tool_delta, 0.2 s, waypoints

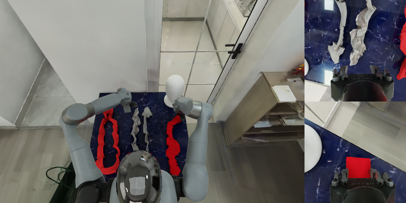R 239 1308 680, 12 99 10, 50 3 -87, 56. L -162 1180 698, 9 96 27, -97 14 -20, 65. Camera 1344, 0 84 55, 100 0 0

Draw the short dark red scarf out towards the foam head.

R491483499503503481459 L500500500500500500501
